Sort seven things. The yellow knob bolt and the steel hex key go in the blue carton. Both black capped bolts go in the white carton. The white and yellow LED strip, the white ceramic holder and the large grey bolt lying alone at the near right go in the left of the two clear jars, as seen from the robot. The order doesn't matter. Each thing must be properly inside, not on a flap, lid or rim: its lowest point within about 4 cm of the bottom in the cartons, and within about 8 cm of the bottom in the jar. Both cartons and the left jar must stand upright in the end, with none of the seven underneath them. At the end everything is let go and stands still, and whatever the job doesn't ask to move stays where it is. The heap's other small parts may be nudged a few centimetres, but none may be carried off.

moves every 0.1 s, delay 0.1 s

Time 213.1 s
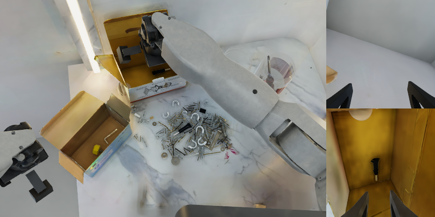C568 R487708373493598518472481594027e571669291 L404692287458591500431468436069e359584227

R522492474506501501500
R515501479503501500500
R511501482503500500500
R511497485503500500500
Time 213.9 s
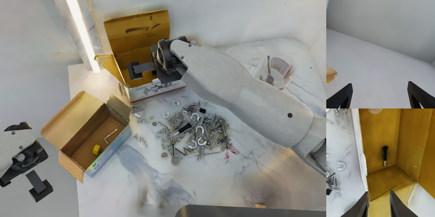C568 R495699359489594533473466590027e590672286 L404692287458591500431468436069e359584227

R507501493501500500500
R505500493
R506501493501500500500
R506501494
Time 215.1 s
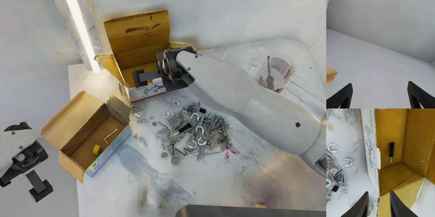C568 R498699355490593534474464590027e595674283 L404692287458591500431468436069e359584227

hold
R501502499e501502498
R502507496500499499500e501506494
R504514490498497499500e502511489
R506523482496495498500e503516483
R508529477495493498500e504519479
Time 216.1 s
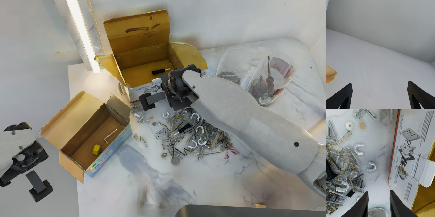C568 R502713343490597524460474588027e596684271 L404692287458591500431468436069e359584227

R514534468494492497500e506520469
R514531470494493497500e506518470
R513527472495494497500e505515473
R511522477496495498500e504512478
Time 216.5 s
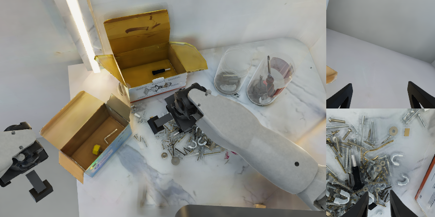C568 R507725331491599515449483584027e597691261 L404692287458591500431468436069e359584227

R509516482497496498500e503508483
R506510490498498499500e502505489
R503504496e501502495
hold
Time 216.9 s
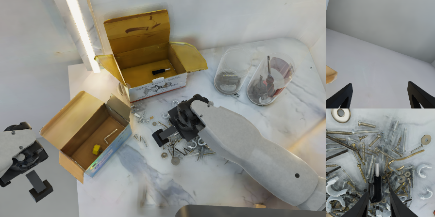C568 R509731325493599511445487582027e598694254 L404692287458591500431468436069e359584227

hold
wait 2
R502503501
R502506502
R503508502500499500500e508494508
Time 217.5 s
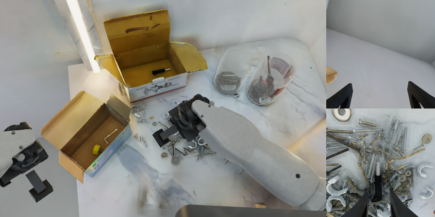C568 R510731325493599511445487582027e599694254 L404692287458591500431468436069e359584227

R502508501e510491510
R506506503
R504502507
R500503506
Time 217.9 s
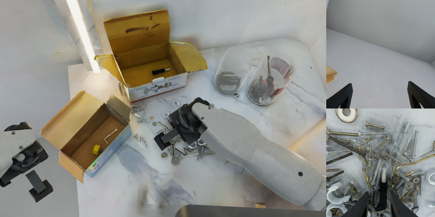C568 R510734324492599510443488581027e601692256 L404692287458591500431468436069e359584227

R499506503e505492511
R499507502e506491512
R502503504
R503499508
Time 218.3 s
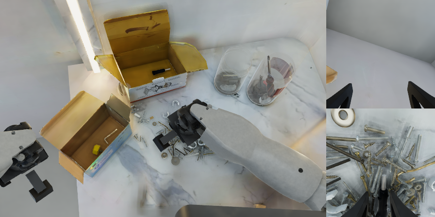C568 R510737324492599509443488581027e603691258 L404692287458591500431468436069e359584227

R501499504
R500499502
R500499502
R500499502
hold
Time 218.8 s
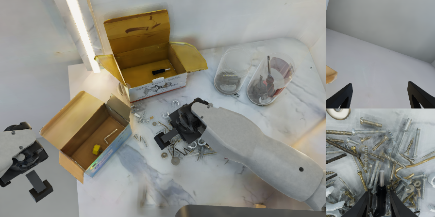C568 R510737325492599510443487581027e603691258 L404692287458591500431468436069e359584227

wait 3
R501500502
R501500503
R501500502500500500495
R500500501500500500495e502496505
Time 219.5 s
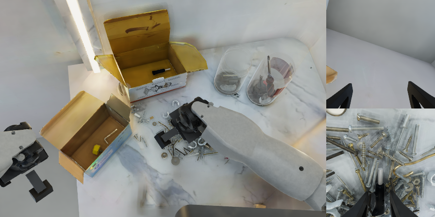C568 R511737326492599510444487582026e603690258 L404692287458591500431468436069e359584227

R500500500499500500492e502496505
R501499501500500500492
R501500500500500500492
R500501498499500500493
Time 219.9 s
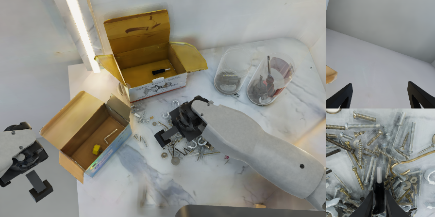C568 R510737327492599511444487582016e604689260 L404692287458591500431468436069e359584227

R500500499500500500494
R500500500500500500494
R501500499499500500495
R501500500500500500506
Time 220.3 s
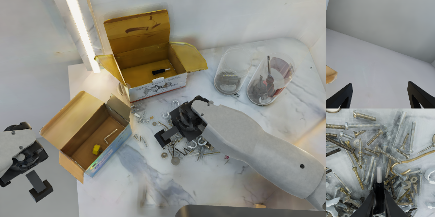C568 R511737327492599511444487582014e604689260 L404692287458591500431468436069e359584227

R499477500506500504500
R499454500512500509500
R500464501509499507500
R502488500503500502500e508496501
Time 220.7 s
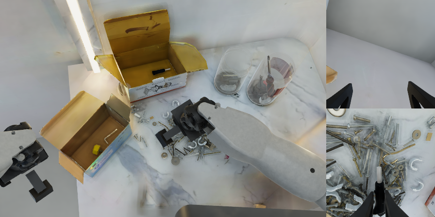C568 R510726327485597520445475580014e608688259 L404692287458591500431468436069e359584227

R502504499
R499502498
hold
R500499502
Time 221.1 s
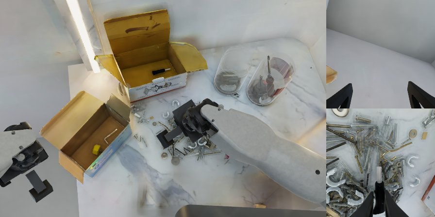C568 R511726326485597520445475580014e610688258 L404692287458591500431468436069e359584227

hold
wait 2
R492485516503503502500
R484469532505507504500
R480459544508509506500
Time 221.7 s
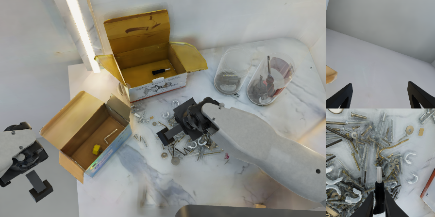C568 R511724329485596522448473581014e609687260 L404692287458591500431468436069e359584227

R474454545509508507500
R477467536506507504500e479488527
R480476530503506502500e480486527
R484480530502505500500
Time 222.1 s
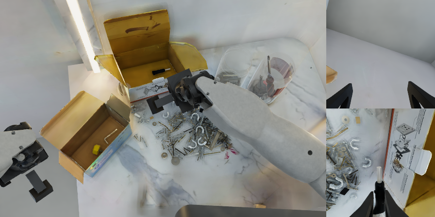C568 R504709346483592534460462583014e601684269 L404692287458591500431468436069e359584227

R489486519501503501500
R487490521498503499500
R485494527494505497500
R481494534492506496500
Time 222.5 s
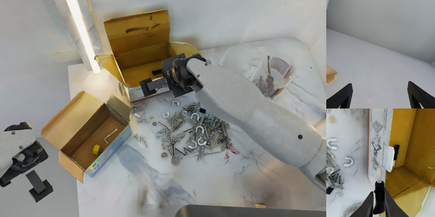C568 R501705354484592535464462585014e596681276 L404692287458591500431468436069e359584227

R482489522496502499500
R483491522498502499500e479482521
R482496526496504499500e474479522
R488500526496505497500
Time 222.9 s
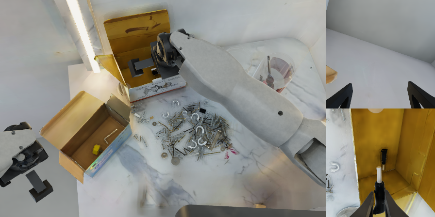C568 R494704365490596526468472591014e583674286 L404692287458591500431468436069e359584227

R490505522497504498500
R486515516495502499500
R489527508494501499500
R495534501494500498500
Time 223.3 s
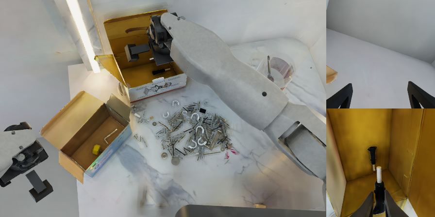C568 R492709375494598521473478594014e575670291 L404692287458591500431468436069e359584227

R497537496493499498500e489500499
R497537496493500498500e488499500
R500536499494500498500
R496532500495500498500
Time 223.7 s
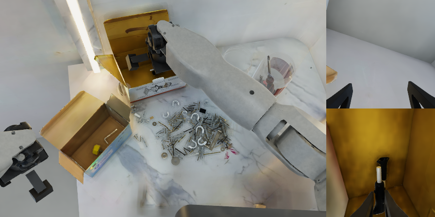C568 R493725374497599512473488595014e570670290 L404692287458591500431468436069e359584227

R495518498497500499514
R494505497499499500509
R495499498
R498500498
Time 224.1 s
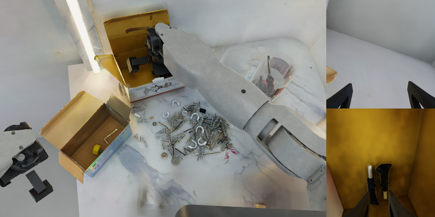C568 R493731375499600509473491596024e566670290 L404692287458591500431468436069e359584227

R498500499
R498500499
R499478499
R498456499
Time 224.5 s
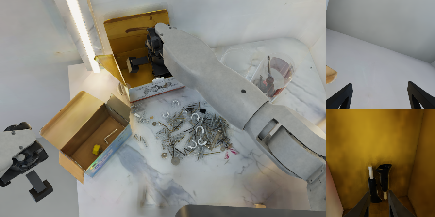C568 R492731375499600509472491596024e566670290 L404692287458591500431468436069e359584227

R499442502506500503500
R500436509514500505500e532486512
R508442502513501504536e537487510
R512447495510501502536
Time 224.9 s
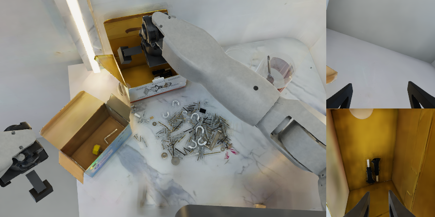C568 R488707373493598519472480594030e573666293 L404692287458591500431468436069e359584227

R511447490507500501523
R509447487506500501505
R505466494504500501500
R504485501
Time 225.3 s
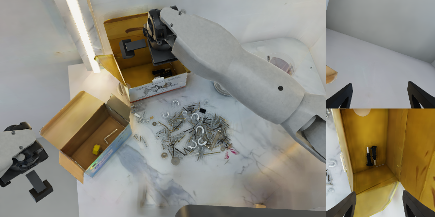C568 R491691369491596526473473592059e583662296 L404692287458591500431468436069e359584227

R503500503
R503504500
R502503500
R502502500
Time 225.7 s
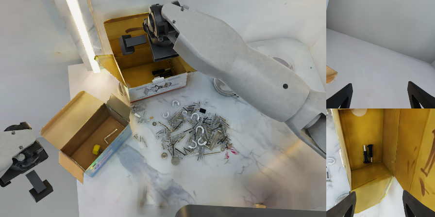C568 R491685369491595529473470591059e584660297 L404692287458591500431468436069e359584227

R502502500
hold
hold
hold
hold
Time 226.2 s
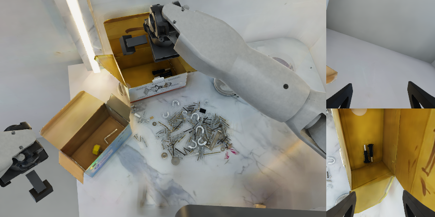C568 R491686369491595528473470592059e584660296 L404692287458591500431468436069e359584227

hold
hold
hold
hold
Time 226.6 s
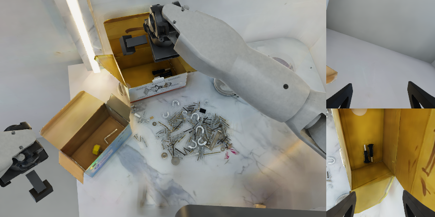C568 R492686369491595528473470592059e584660296 L404692287458591500431468436069e359584227

hold
hold
hold
hold
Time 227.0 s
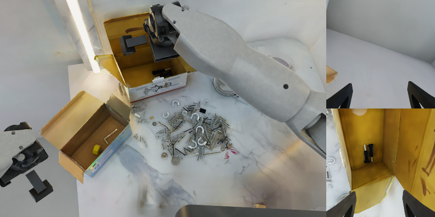C568 R492686369491595528473470592059e584660296 L404692287458591500431468436069e359584227

hold
hold
hold
hold
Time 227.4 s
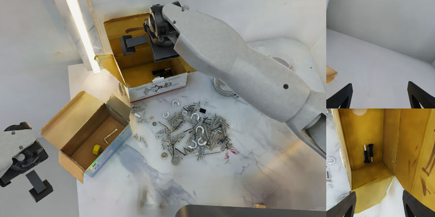C568 R492686369491595528473470592059e584660296 L404692287458591500431468436069e359584227

done
